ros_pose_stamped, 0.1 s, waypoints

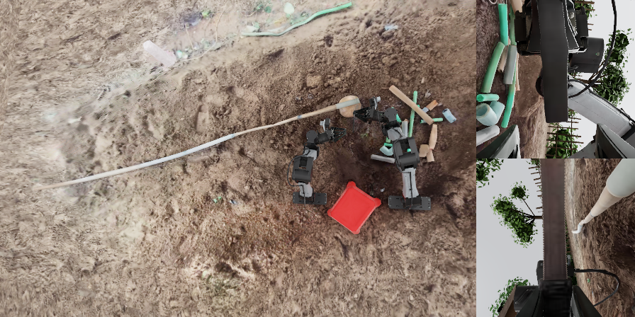R 481 2 155, 21 98 0, -15 3 -99, 20. L 375 66 171, 28 -96 -5, 10 -2 100, 53. Camera 2 -2 1916, 12 36 -92, 4 -93 -36
right_pose: {position: {x: 0.4813, y: 0.0024, z: 0.1554}, orientation: {x: -0.695, y: 0.126, z: -0.020, w: 0.708}}
right_gripper: {position: 0.0202}
left_pose: {position: {x: 0.3748, y: 0.0663, z: 0.1715}, orientation: {x: 0.712, y: 0.133, z: 0.069, w: 0.686}}
left_gripper: {position: 0.0527}

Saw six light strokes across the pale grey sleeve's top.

right_pose: {position: {x: 0.4829, y: 0.0036, z: 0.1661}, orientation: {x: -0.697, y: 0.107, z: -0.026, w: 0.708}}
right_gripper: {position: 0.0000}
left_pose: {position: {x: 0.3815, y: 0.0506, z: 0.1775}, orientation: {x: 0.707, y: 0.134, z: 0.052, w: 0.693}}
left_gripper: {position: 0.0518}
